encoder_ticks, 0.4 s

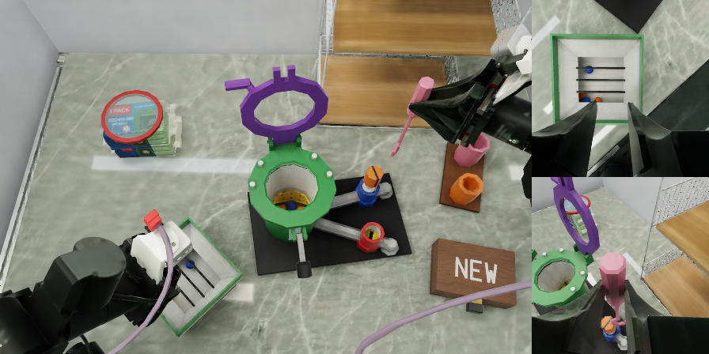R joints -6 80 69 1 -62 -7, 388 -197 335, 55 83 -8, 83 -55 -2, 20. L joints -44 41 52 -56 0 0, 143 170 204, 51 -49 -71, -68 -73 0, 30. Camera 6 -4 869, 43 5 -90, 5 -100 -3
1975,2963,2837,2059,1340,1965,20,1544,2513,2642,1408,2053,2048,30

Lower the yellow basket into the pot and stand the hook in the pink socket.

1891,2963,2799,2143,1400,1990,0,1544,2513,2642,1408,2053,2048,30
